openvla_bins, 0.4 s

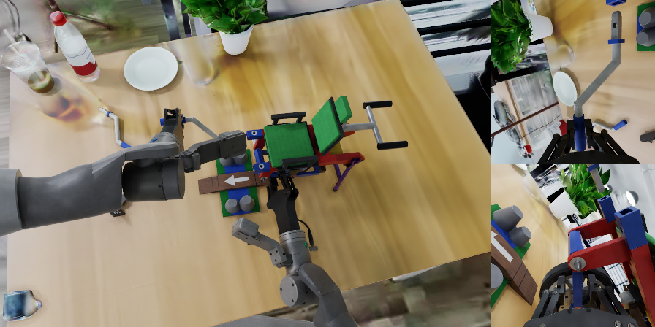R 71 27 876, -17 -89 42, 48 -45 -75, 28. L -134 -84 770, -1 -41 91, 4 91 41, 13. Camera 878, 0 -43 -90

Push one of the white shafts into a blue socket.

128 128 128 128 126 127 0 128 128 128 128 128 128 0
